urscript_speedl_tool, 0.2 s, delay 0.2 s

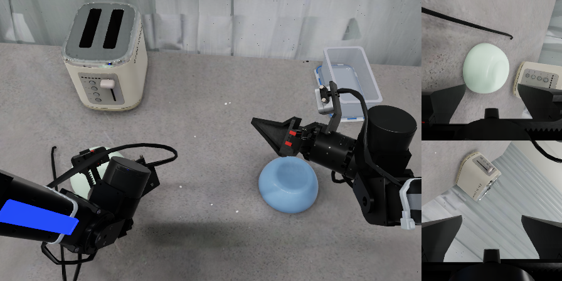R 107 515 359, -81 19 56, -49 -74 -46, 91. L -201 658 319, -33 68 66, -28 -73 62, 85. Camera 748, 2 84 54, 100 -2 0

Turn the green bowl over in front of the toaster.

speedl(in_tool([0.000, 0.000, 0.000, 0.00, 0.00, 0.00]), a=5) # right
rq_move(0) # right
speedl(in_tool([0.001, 0.012, -0.008, 0.00, 0.00, 0.00]), a=5) # left
rq_move(18) # left
